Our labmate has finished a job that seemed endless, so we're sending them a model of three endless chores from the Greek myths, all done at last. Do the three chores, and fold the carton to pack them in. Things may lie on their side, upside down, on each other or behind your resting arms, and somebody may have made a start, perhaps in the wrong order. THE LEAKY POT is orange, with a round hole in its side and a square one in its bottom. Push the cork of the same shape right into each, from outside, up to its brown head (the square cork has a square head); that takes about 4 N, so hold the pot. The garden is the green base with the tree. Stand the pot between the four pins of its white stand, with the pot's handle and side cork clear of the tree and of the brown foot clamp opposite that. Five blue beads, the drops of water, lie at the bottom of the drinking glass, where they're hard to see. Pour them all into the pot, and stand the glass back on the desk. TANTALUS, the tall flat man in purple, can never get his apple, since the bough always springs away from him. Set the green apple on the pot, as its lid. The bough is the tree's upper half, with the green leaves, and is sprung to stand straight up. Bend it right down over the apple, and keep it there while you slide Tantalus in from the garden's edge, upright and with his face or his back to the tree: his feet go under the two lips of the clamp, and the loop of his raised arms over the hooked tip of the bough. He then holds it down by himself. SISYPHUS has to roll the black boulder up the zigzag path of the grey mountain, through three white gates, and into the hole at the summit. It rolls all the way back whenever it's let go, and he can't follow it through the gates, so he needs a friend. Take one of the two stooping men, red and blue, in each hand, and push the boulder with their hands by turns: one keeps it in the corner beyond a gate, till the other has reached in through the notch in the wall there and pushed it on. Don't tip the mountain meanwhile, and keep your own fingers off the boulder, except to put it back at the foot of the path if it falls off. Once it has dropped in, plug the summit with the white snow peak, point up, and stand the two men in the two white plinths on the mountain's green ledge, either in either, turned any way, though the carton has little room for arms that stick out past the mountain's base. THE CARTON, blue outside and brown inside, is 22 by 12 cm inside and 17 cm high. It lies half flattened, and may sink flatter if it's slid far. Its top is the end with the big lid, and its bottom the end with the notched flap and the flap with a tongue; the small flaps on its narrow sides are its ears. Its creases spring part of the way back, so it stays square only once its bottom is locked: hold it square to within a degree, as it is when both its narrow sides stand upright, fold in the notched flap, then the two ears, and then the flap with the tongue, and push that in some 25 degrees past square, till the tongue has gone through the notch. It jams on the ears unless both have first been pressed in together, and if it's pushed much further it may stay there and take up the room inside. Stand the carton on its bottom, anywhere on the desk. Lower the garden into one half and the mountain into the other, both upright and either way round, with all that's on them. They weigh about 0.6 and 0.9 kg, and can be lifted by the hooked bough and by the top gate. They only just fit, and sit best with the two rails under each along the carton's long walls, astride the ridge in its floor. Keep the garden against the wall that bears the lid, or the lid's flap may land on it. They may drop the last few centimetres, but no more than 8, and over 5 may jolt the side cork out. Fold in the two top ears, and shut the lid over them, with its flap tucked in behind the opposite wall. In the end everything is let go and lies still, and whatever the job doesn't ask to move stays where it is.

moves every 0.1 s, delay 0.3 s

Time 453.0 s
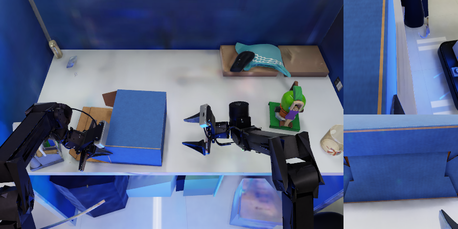C556 R510697368402519509509500600087 L455694346578563494492500400002

R507505505500503498500
R507504505500503498500
R507504505499503498500
R507504505499503499500
R507504505500503499500
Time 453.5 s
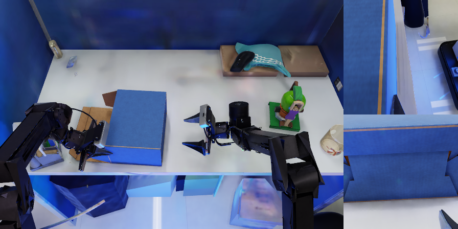C556 R510697368402519509509500600087 L455694346578563494492500400002

R506504505500503498500
R506506505499503498500
R507506505499503498500
R507505505500504498500
R506505505499504498500
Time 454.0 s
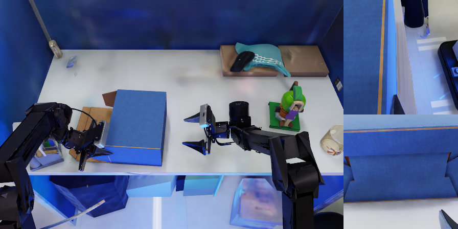C556 R510697368402519508508500600087 L455694346578563494492500400002

R506505506499504498500
R506505506500503498500
R507505506500503498500
R506505506499503498500
R506506505499504498500
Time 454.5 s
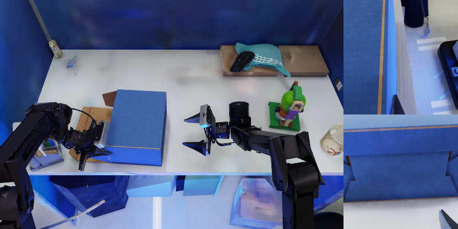C556 R510697367402519508508500600087 L455694346578563494492500400002

R507506505499504498500
R507506505499503498500
R506505506500503498500
R506506505499503498500
R507506505499504498500
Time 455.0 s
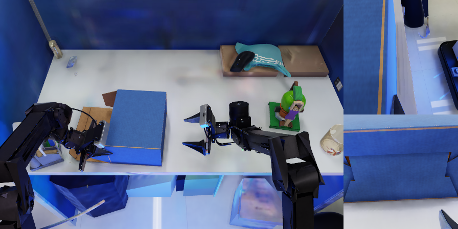C556 R510697368402519508508500600087 L455694346578563494492500400002

R507506505499504498500
R513498499500509498460 L502486499504504503498
R519488493500514499460 L504473497509508507498
R523481493501517499460 L506463496513511508498
R523481494501519499476 L510456497515512505498
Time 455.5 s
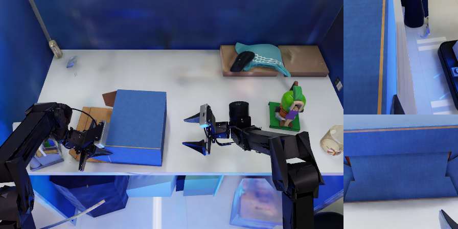C556 R510697368402519508508500600087 L455694346578563494492500400002

R524483494500519499488 L512459500515512501498
R524483494500519499500 L516462501515512499498
R525482494499519499500 L518465501515513498498
R524483493499519499500 L519467501515513497498
R525484493499520499500 L519469502516513497498
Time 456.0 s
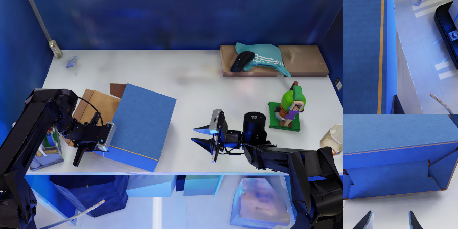C556 R517687360405518526526500596031 L453686344558581492474508404002

R525484493499520499500 L519470503516513497498
R526484493499520499500 L519470505516514498498
R526485492499520500500 L519471505515514497498
R526487492498520500500 L519472504515514498498
R525486492498520500500 L520473503515514498498
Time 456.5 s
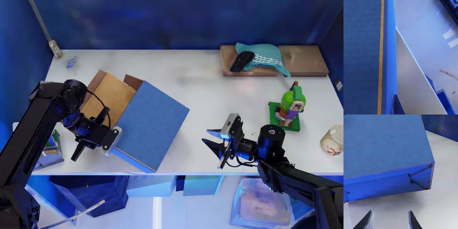C556 R525676352413517547547500588031 L455680344542591496453518414002

R522485493497521499500 L521474504515514498498
R519486493497522499500 L521476506515515497498
R512487494496523500500 L521477507515515498498
R507487496496524500500 L521478507515515498498
R500488499496524500500 L522479507515515498498
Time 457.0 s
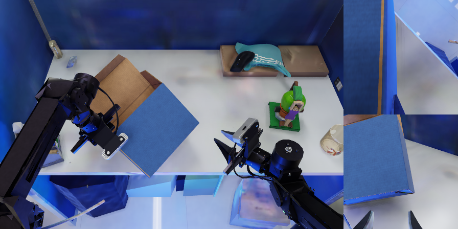C556 R533663345428515568569499573031 L456674347525597508430523432002

R496488501497525499500 L522481507514515498498
R494486503497525499500 L522483507514516498498
R494485503498525499500 L522484506514516498498
R494486504498524499500 L522485507515516499498
R494488504498524498500 L523486508515516499498
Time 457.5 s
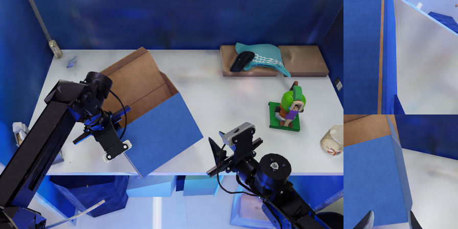C556 R527654339448515584585501552031 L459671350512597522414521453002

R494491507498522498500 L524487508514516499498
R493493510499520498500 L524488508514517499498
R494498514499516498500 L524489508514517499498
R495501517499513498500 L524490509514517499498
R497504519500510498500 L524490510515517499498
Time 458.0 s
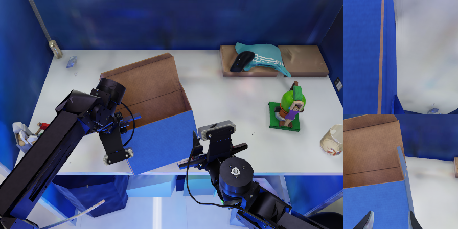C556 R518646338469516594595502531031 L461670353503593536405513473002

R497506519500508498500 L524491509515517499498
R502504514500507498500 L521489507510513495498
R503502514501506499500 L521492506509512495498
R503503515501506499500 L520496505508512496498
R502504515500506498500 L519497504508512497498
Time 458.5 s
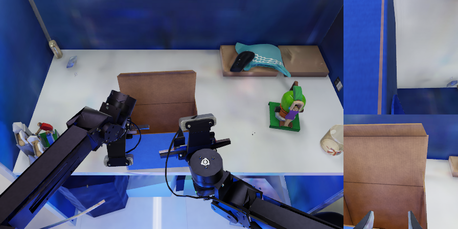C556 R510646344479518596598502521031 L465672357498585553400499496002

R505503511500505498500 L516497502504509496498
R506503510500505498500 L513499499501507496498
R506504511500505498500 L512502498500506495498
R505504511501505498500 L511503497499506495498
R504503511501505499500 L511503496499506495498
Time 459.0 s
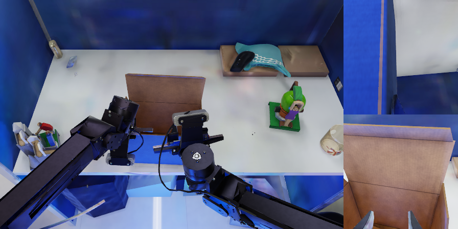C556 R506646347480517596598502520031 L467672359500578562400496504002

R504502511501505499500 L510505495498506496498
R506502510500505498500 L510504496498506496498
R508502508500505498500 L510503495497506496498
R509502506500505498500 L510502495497506496498
R509503506500505497500 L510502495497506496498
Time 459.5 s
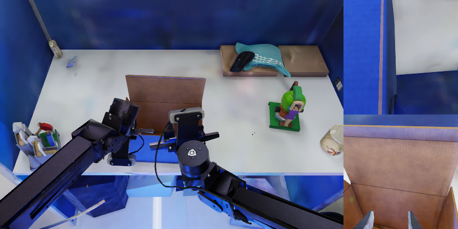C556 R504647350479517596598503520031 L468674360500577564400497504002

R509503506500505497500 L510502494497506496498
R510503506500505498500 L510502495497506496498
R510503505500506498500 L510502495497506496498
R510503505500506498500 L510502494497506496498
R510503505500506497500 L510502494497506496498
R511502506500506498500 L510502494497506496498
R511503506500506498500 L510502494496506496498
R511503505500506498500 L510502494496506496498
R510503505500505498500 L510502494496506496498
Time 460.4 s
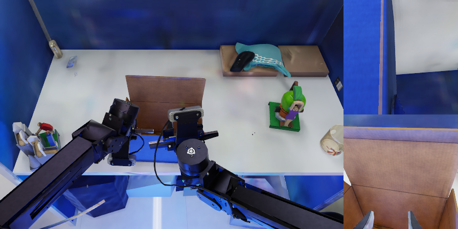C556 R504647350479517596598503520031 L468674360500576565400497504002

R511503506500506498500 L510502494497506497498
R510503505500505498500 L510502494497506497498
R510503505500505498500 L509502495497506497498
R510503505500505498500 L510502495497506497498
R510503505500505497500 L509502495497506497498
R510503505500505498500 L509502495497505497498
R508503504500505498500 L509502495497505497498
R507503503500504498500 L509501495497505497498
R507502504500504498500 L509501495497506496498
R507502504500504498500 L509502495497505497498
R507502503500504498500 L509502495497505497498
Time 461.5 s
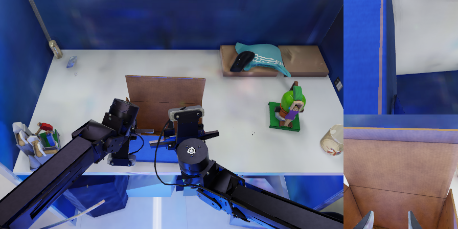C556 R504647351480517597598503519031 L468674360501577564400497505002

R507502503500504498500 L509502495497505497498
R507502503500504498500 L509501495497505497498
R509502514500504498500 L511502494497506496498
R510503524500503498500 L513503493498507496498
R508503528 L515504493498507496498
R505502527 L516504493498508496498
R504501527 L515505493497508496498
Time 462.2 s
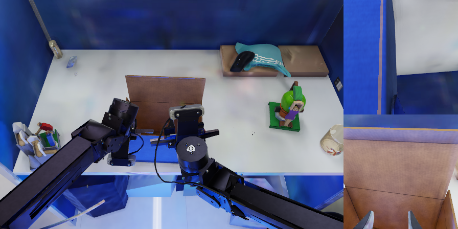C556 R505648354482517597598502518031 L468674360501577564400497505002

R505501527501500500500 L514506493497507496498
R505501526 L513505493497507497498
R505501525 L512504493497507497498
R505501525 L511503493497506497498
R505502525 L511504493497506497498
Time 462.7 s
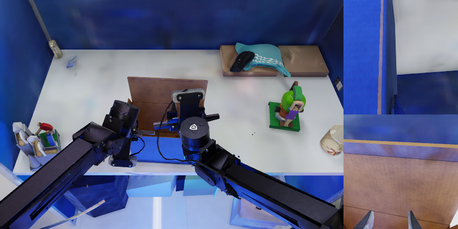C556 R507649366482517597598502518031 L469675360503576565400498507002

R506502525 L511503493496506497498
R506502524 L511503493496506497498
R503499502 L511503493496506497498
R500496479 L511503493497506497498
R502493467 L511503493497506497498
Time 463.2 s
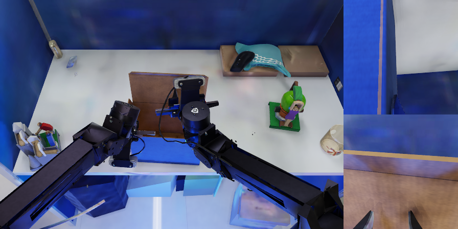C556 R507650377481517597598502519031 L469675360503576565400498507002

R505493468 L511504493497506497498
R508496475500503499500 L511504493497506497498
R507500487499503499500 L511503493497506497498
R506500489 L510503493496506497498
R507501488 L510503493496506497498
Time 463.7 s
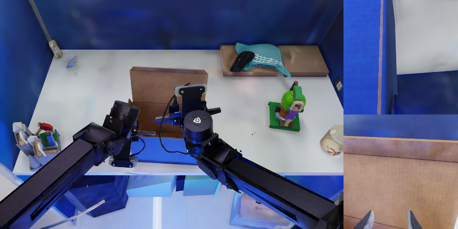C556 R507648369480516597598502519031 L470675360504576565400498508002

R506499487 L510503494497506497498
R506500490 L510503494497506497498
R506501492 L510503494497506497498
R506501493 L510503493496506497498
R506500493 L510503494497506497498
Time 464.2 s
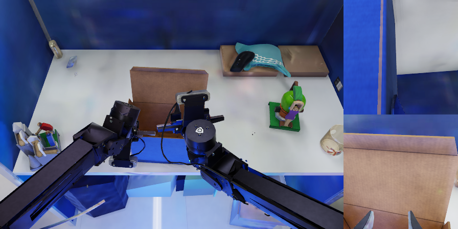C556 R509646361481516597598502519031 L470675360504576565400498508002

R505501493 L510503494497506497498
R505501494 L510503494497506497498
R505502497 L510503493497506497498
R506502499 L510503493496506497498
R505502500 L509503494497505497498
